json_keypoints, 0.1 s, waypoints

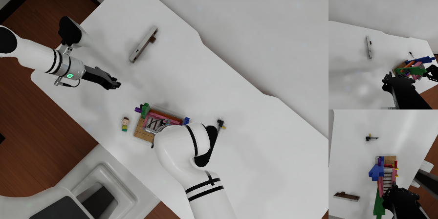R 312 10 151, -8 18 -98, -92 -39 0, 8. L 340 220 166, 33 -37 -87, -8 -93 36, 20. Camera 319 -14 843, 9 9 -99, 68 -73 0
{"right": {"points": [321.5, -12.0, 268.1, 325.0, 15.3, 150.5, 299.5, 4.4, 150.5]}, "left": {"points": [299.8, 263.9, 269.8, 337.9, 201.2, 172.8, 341.2, 238.4, 158.3]}}

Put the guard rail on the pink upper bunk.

{"right": {"points": [321.4, -12.0, 266.1, 321.5, 13.8, 148.5, 303.1, 5.9, 148.5]}, "left": {"points": [300.7, 263.4, 269.4, 338.5, 200.3, 172.5, 341.7, 237.9, 157.7]}}
